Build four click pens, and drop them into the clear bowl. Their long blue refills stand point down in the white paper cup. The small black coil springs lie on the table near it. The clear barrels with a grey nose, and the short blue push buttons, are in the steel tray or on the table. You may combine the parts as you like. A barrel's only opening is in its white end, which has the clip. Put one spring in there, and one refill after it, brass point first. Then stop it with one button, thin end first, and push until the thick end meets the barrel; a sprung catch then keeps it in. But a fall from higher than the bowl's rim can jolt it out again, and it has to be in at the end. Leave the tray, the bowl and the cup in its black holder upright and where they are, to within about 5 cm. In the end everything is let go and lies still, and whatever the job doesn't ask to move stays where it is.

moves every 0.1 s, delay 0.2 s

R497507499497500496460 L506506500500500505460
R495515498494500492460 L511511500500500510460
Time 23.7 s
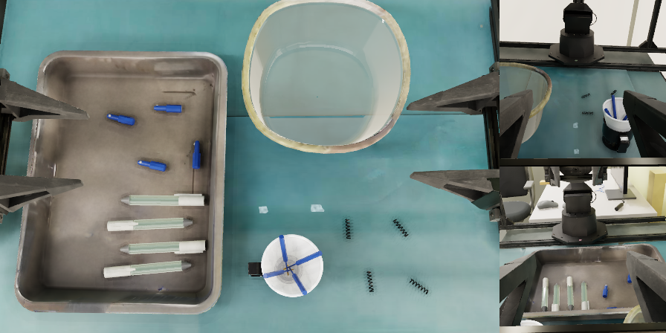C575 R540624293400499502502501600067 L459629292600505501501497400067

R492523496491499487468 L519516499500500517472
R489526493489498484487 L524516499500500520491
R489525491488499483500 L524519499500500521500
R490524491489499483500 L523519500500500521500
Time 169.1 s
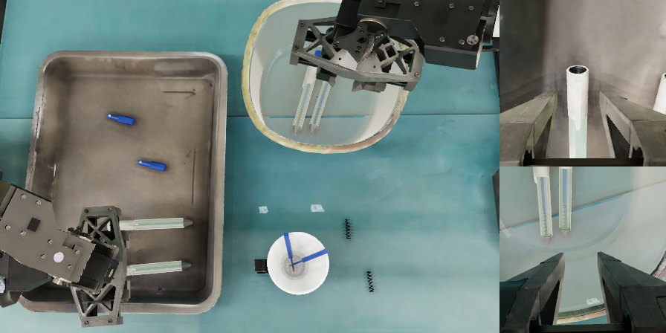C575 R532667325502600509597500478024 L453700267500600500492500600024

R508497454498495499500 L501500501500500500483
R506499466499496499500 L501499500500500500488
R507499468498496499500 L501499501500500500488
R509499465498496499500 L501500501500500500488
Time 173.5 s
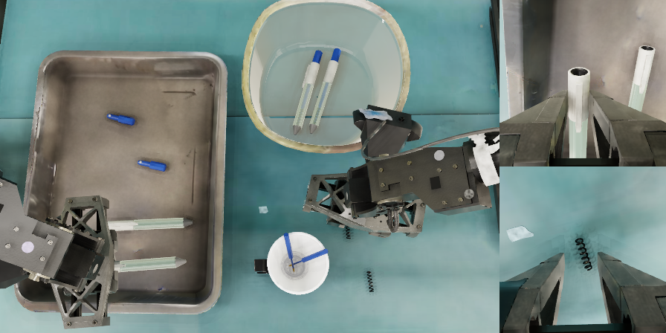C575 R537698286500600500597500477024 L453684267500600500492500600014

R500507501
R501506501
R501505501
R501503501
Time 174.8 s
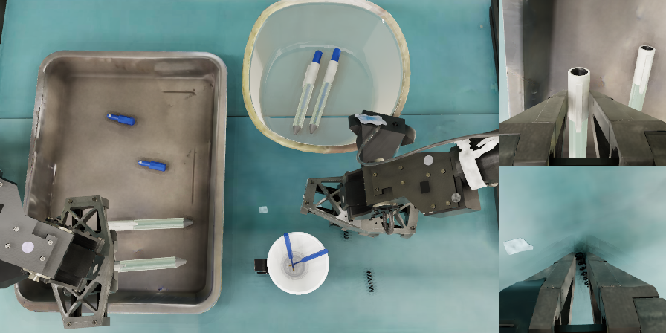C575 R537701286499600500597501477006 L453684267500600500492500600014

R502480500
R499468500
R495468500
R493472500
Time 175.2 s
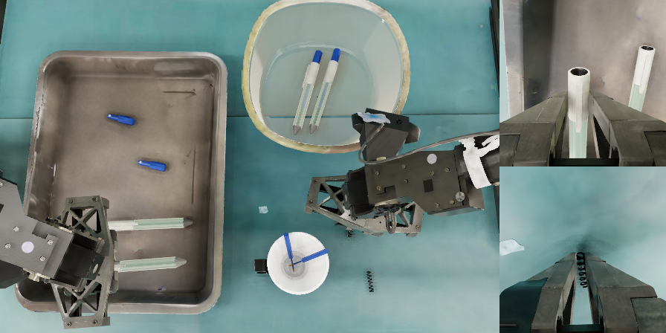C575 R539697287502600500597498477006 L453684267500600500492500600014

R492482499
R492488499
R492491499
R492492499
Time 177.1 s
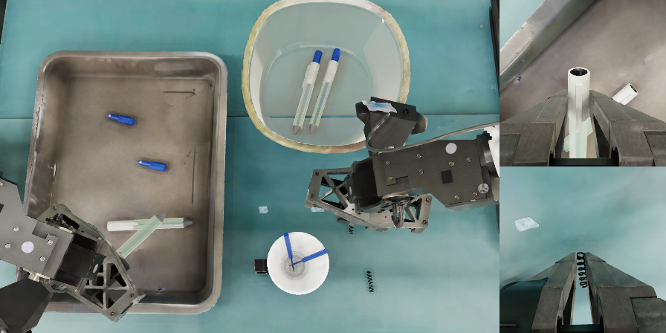C575 R538690287500600500597500477005 L453684267500600500411500546014

L501501499500437501490
L501501499500437501490
L501502499500437501490
L501503499500437501490
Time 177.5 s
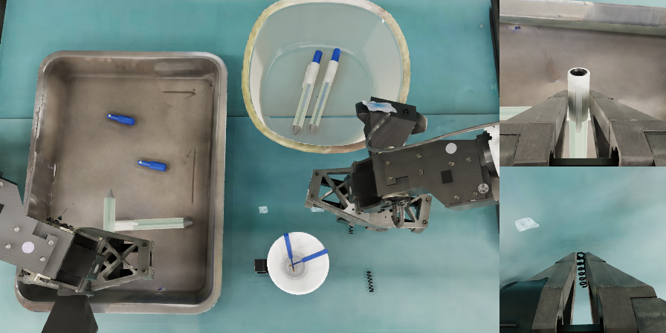C575 R538690287500600500597500477005 L453683267501600500403501475014

L501503499500437500490
R500492500503497502495 L501502500500437500490
R499485500505494505495 L501502500500437500490
R500475500509490508495 L501502501500437500490
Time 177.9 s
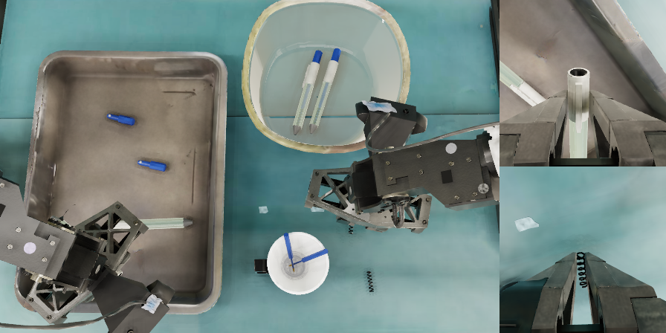C575 R537689287499600501597501478005 L453683267500600501453501412014

R502470498512488510495 L502502501500437500490
R503470498514487510495 L505499502501458496490
R502471498515486509495 L508495503503479492490
R499474498516486508495 L510490503506491486490
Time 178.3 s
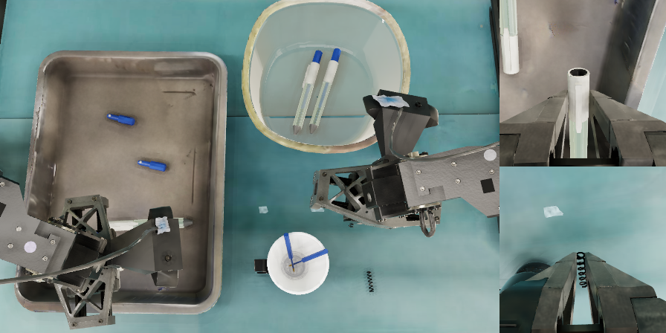C575 R535678287485598512598516490005 L454683267501600501525501403014

R496476498517486508495 L511486502507493483490
R491478498517487508495 L512485502508495481490
R487478497518487508495 L513484503509496480490
R481479496519488508495 L513484504509498479490
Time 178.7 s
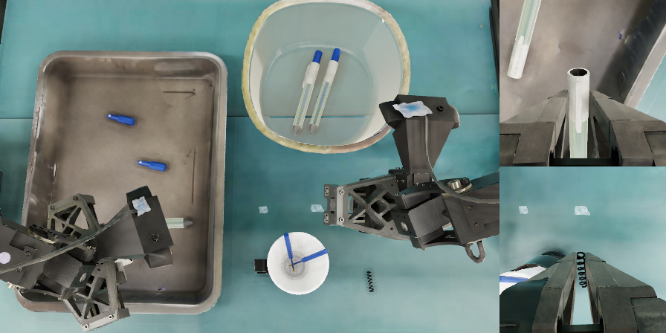C575 R534668287471592527596527510005 L458678268519598510538502408014

R476479494519488509495 L514484504510500479490
R472483493519488508495 L514483505510501480490
R469485492520489508495 L514483504511501480490
R465486492521490508495 L514483504511501479490
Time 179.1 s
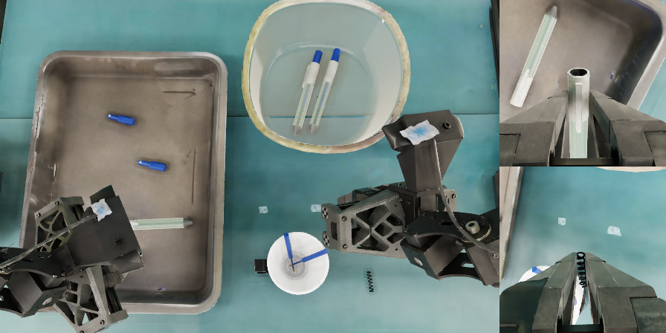C575 R527660286457581541590533529005 L463672269543588521543501410014

R463486490521491508495 L514483504511502479490
R462486490521492509495 L514482504511502480490
R461485490521493510495 L514482504511501480490
R460484489521494511495 L514483504510500479490
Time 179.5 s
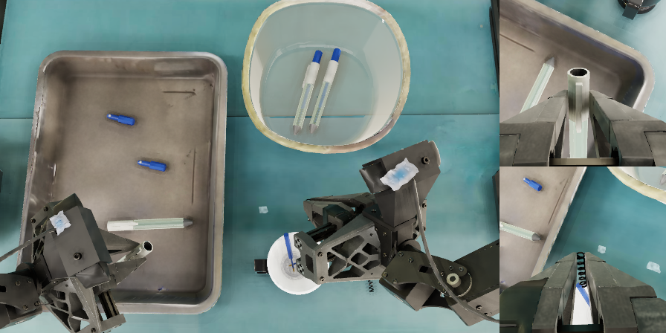C575 R514655284445565553583534545005 L469665270563571530545499411014

R460484488521495511495 L514484504510499479490
R460483488520496512495 L514486504509499479490
R460482487520497514495 L513488502508499480490
R473488490513498510495 L508494501506500487490
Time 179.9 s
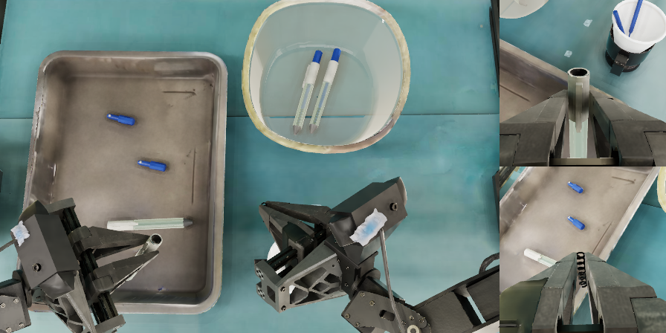C575 R501650282435543563576532556005 L474657272578549538547492412014

R474487489513498510495 L503503499505501492490
R471485489513498512495 L500509498505501494490
R475488489511498510495 L499510498504501495490
R478489491509499510495 L499508499504501498490
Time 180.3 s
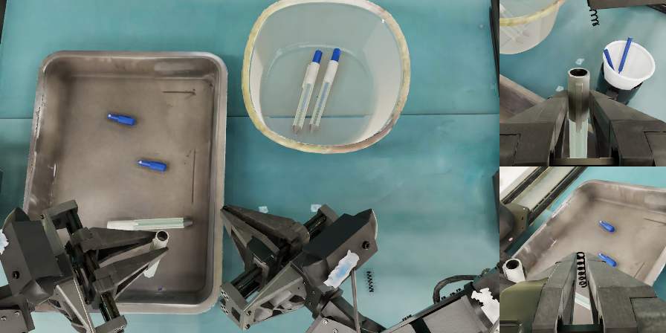C575 R489645280430522568571533563005 L476656272584536541547487413014

R480490492508499510495 L499506500504501500490
R481491493507500509495 L499505500503501501490
R484491495506500508495 L499504500
R487492496506500507495 L499504500
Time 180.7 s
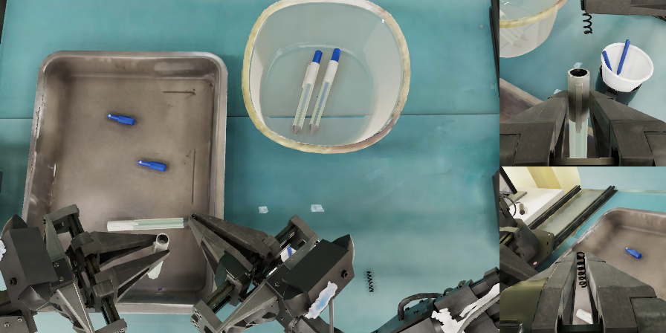C575 R483642277428509569567534566005 L476656271585534541547487413014

R492494499504500504495 L499504500
R494498499503500503495 L499502500
R495502499502500503495
R495504498502500503495
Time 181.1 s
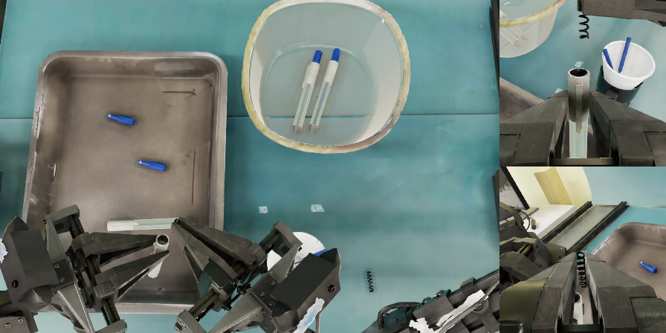C575 R480642276427504569565535567005 L476657271585534541546489412014

R494503498502500503495
R494503498502500502495
R496500499
R498499499
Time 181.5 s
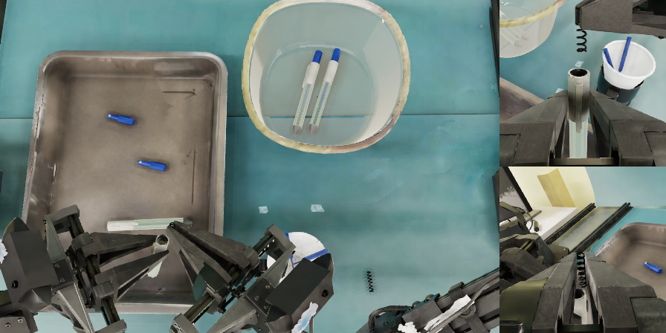C575 R478644275427502569565535568005 L476657271585534541546489412014

R499497500
R499497500
hold
hold
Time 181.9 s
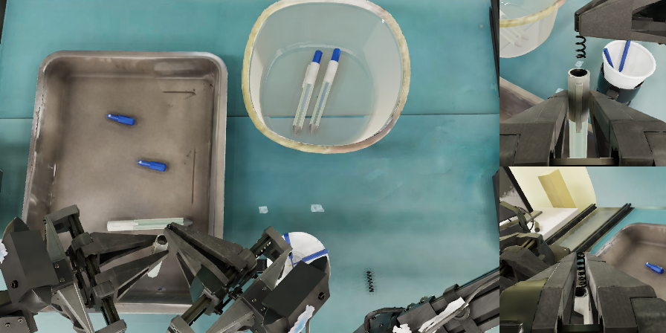C575 R478643275427501569565535568005 L476657271585534541546489412014

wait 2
R499501499
R498502498
R498503498
R498504498
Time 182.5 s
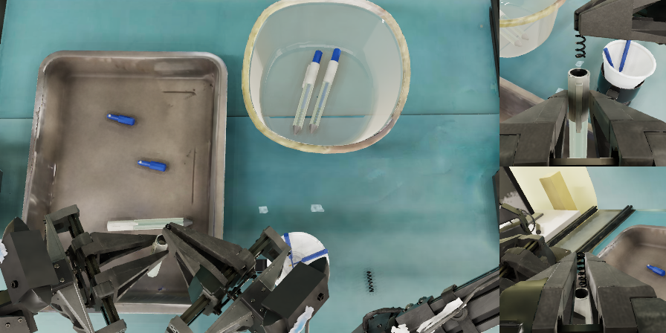C575 R477644275427500569565535568005 L476657272585534541546489412014

R498504498
R499504498
R499503498
R499504498
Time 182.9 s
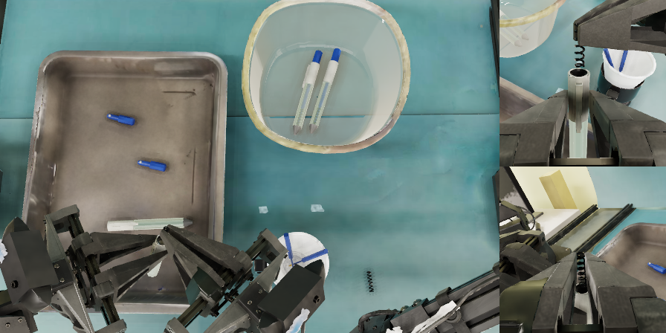C575 R477645275427500569565535568005 L476657272585534541546489412014

R499504498
R499504498
R499504498
R499504498
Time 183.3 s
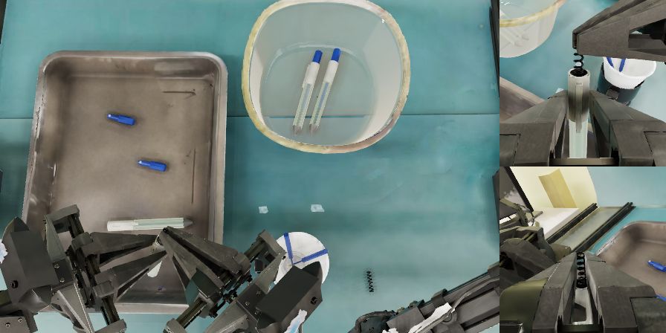C575 R476647274428500569565535568005 L476657272585534541546489412014

R499504498
R499504498
R500502498
R500501498
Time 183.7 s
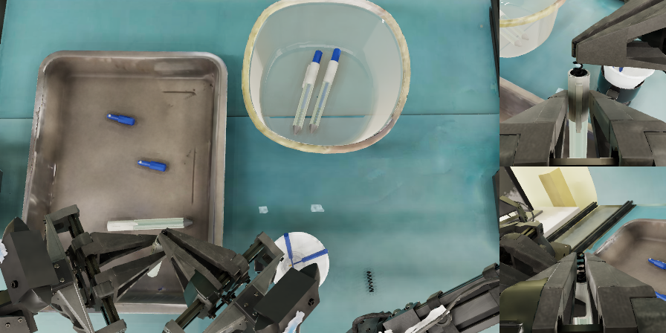C575 R476648274428500569565535568005 L476657272585534541546489412014

hold
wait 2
R500501499500500500517
R500501499500500500517
R501500499500500500513
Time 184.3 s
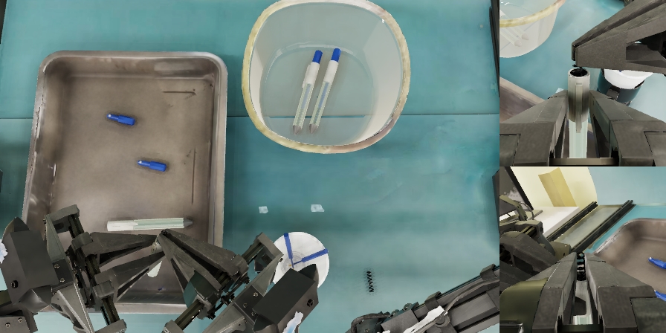C575 R476648274428500569565535568008 L476657272585534541546489412014

hold
hold
hold
hold
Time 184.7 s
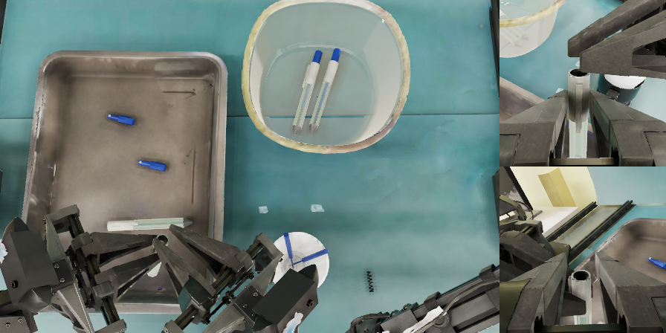C575 R476648274428500569565535568021 L476657272585534541546489412014

R507497495500500499500
R514495491501499497500
R521494490503498490500
R526493490504497484500
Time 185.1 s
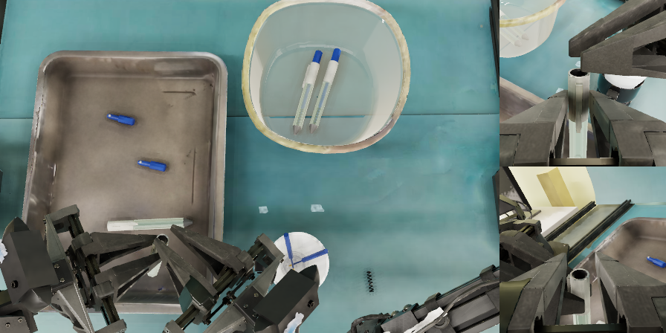C575 R477649273428501569566534567021 L476657272585534541546489412014

R524496494504496481500
R521500497504495480500
R519502500504494479500
R518503501504493479500
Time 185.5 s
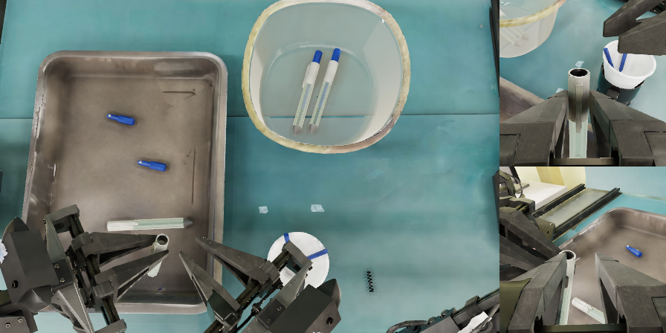C575 R485648270427513567568515572021 L476657272585534541546489412014

R518504502504492480500
R519505501503492480500
R519505501502491480500
R519506500502491480500
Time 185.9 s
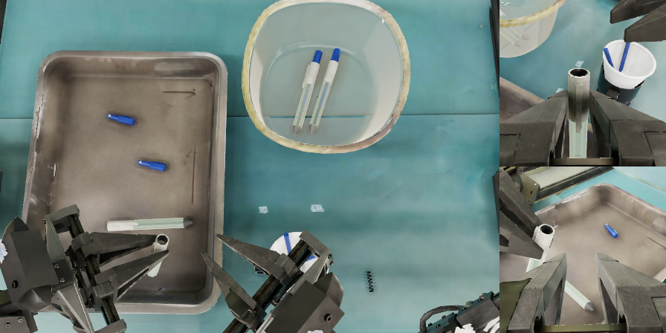C575 R492650271427531561561490578021 L476657272585534541546489412014

R520507500501490480500
R520508501501490480500
R521507503499489481500
R521509504498489481500
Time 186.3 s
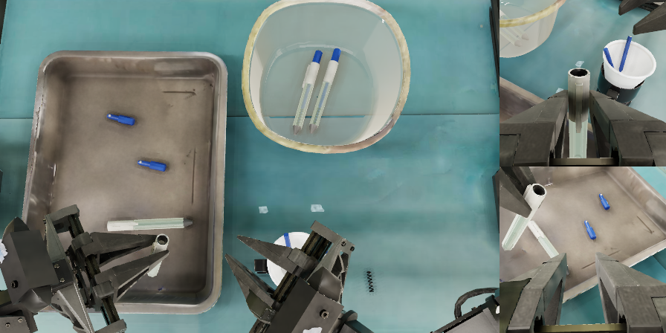C575 R498652270429547552546474585021 L476657272585534541546489412014

R521509506497490482500
R522510506496490482500
R523510505495489482500
R524511505493489482500
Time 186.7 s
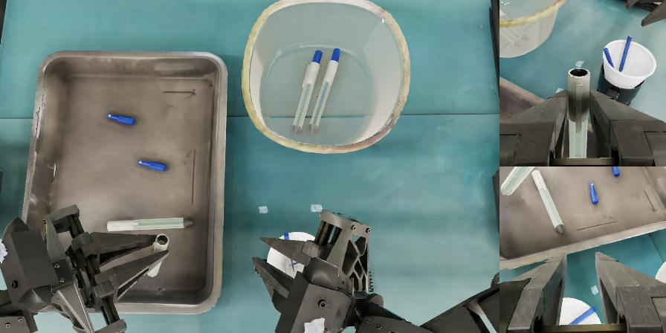C575 R505654270434562543528467590021 L476657272585534541546489412014

R525511504492489482500
R525512504491490483500
R525513504489491483500
R526514503488491483500
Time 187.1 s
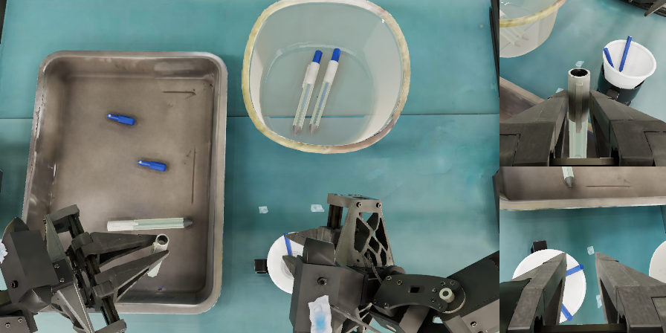C575 R513656271444578529506469595021 L476657272585534541546489412014

R523515502487491484500
R519516501488491485500
R511512501491495490500
R508513501492496491500
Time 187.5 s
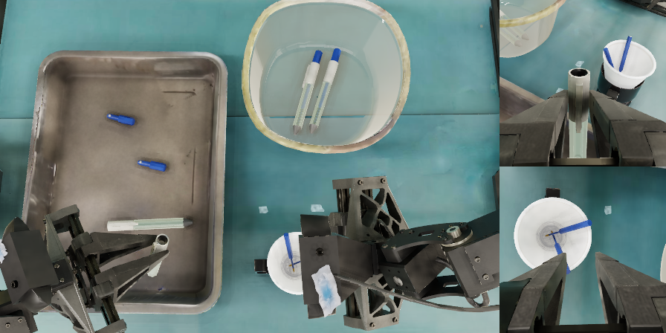C575 R521660272458590512488482598021 L476657272585534541546489412014

R506514500492495492500
R505515501493495492500
R504515501494497492500
R503515500495497493500
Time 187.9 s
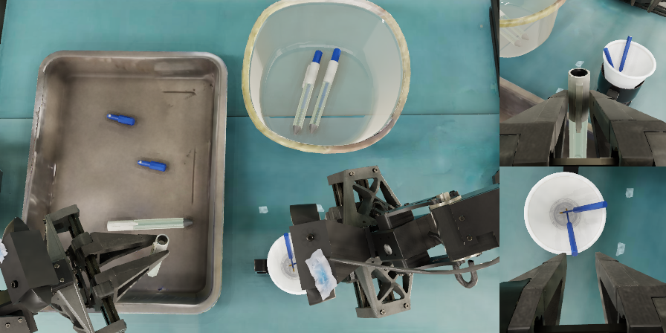C575 R524663272467594501478491597021 L476657272585534541547489412014

R501514499495497494500
R499513500494497494500
R498512501495498495500
R497508501496499497500
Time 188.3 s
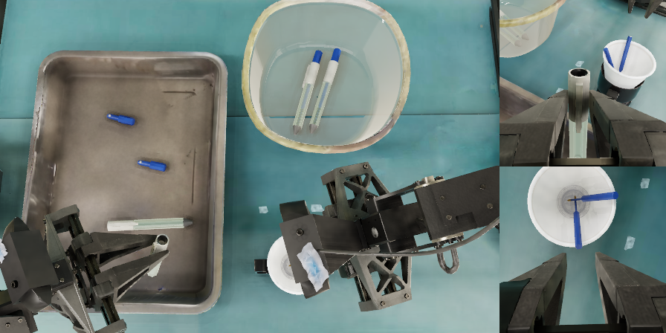C575 R526667272475597495472498596021 L476657272585534541547489412014

R496504500
R495502499
R495502499
R495502500
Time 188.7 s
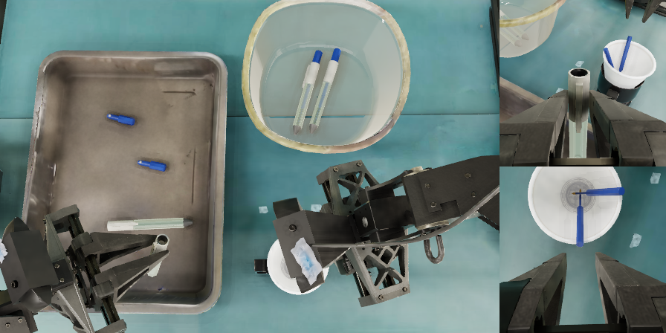C575 R526668272477597493471500596021 L476657272585534541547489412014

R496501500
R497500500
hold
hold
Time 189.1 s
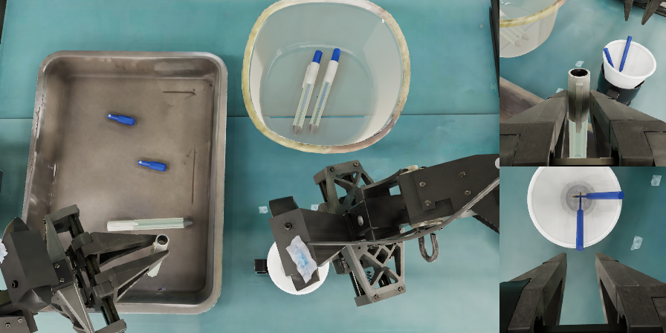C575 R525668272477597492471501596021 L476657272585534541547489412014

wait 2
R500506499
R499512498500498501500
R499517498
R503520498501498499500
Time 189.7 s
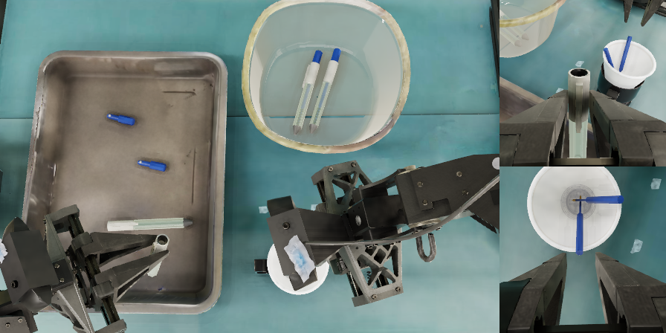C575 R523669272475596491471501596021 L476657272585534541547489412014

R505519498
R505516499
R506514499
R507513499
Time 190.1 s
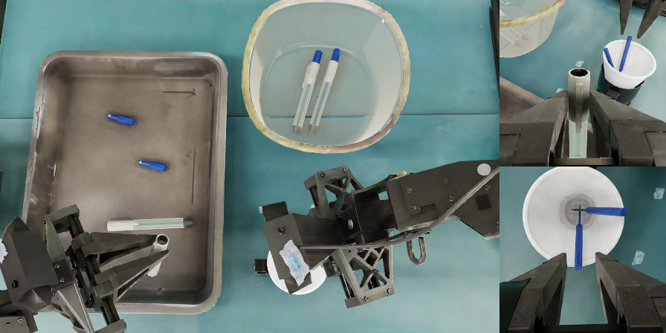C575 R522674272474596491470501595021 L476657272585534541547489412014

R507511499
R507508499
R506506499
R507506499
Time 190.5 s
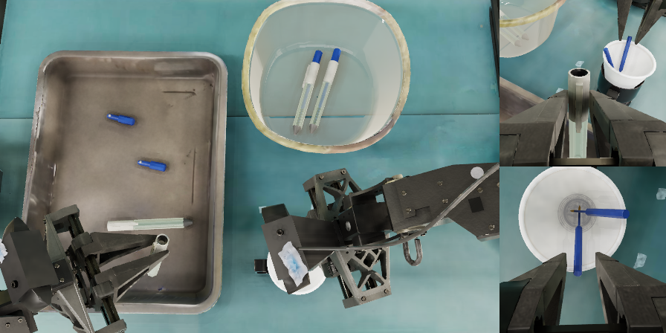C575 R522675272474596491470501595021 L476657272585534541547489412014

R507506499
R507505499
R505504498
R503502498
R502501498500499499479
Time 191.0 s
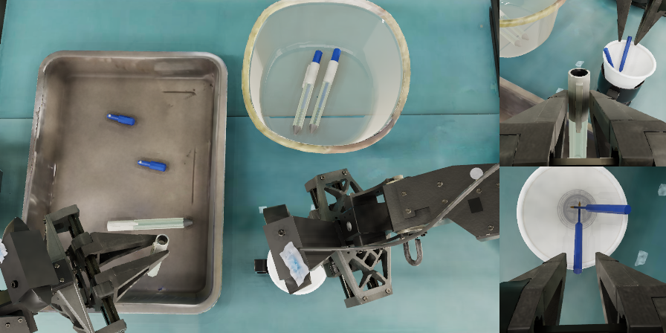C575 R524677272475597492470501595021 L476657272585534541547489412014

R501500499500499500479
R501500499500500500491
R500500500500500500495
R500500500500500500495
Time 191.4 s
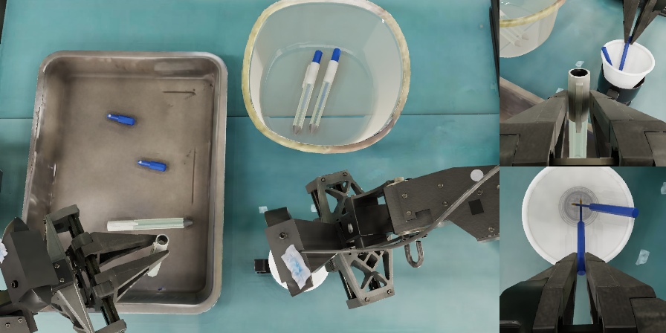C575 R524677271476597492469500595005 L476657272585534541547489412014

R501500499500500500495
R504493501
R508485503
R511470504
R513458505
R509445504
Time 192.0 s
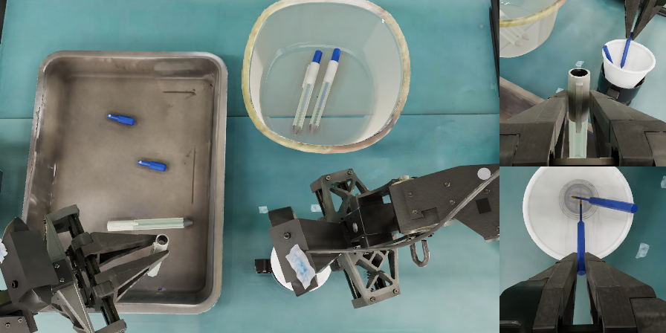C575 R527673272477597492469500595005 L476657272585534541547489412014

R502436503
R498445502
R497457502
R496474501
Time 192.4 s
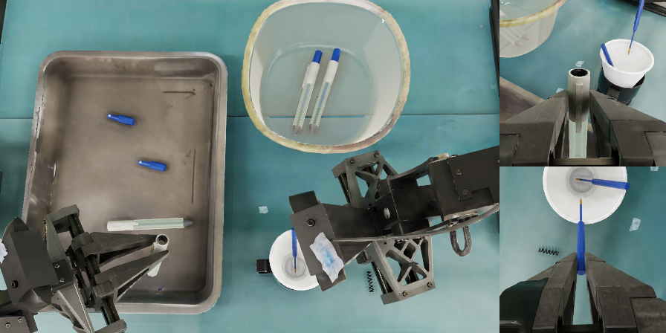C575 R530655273478597492468501595005 L476657272585534541547489412014

R496484502
R495490502
R495491501
R495492501
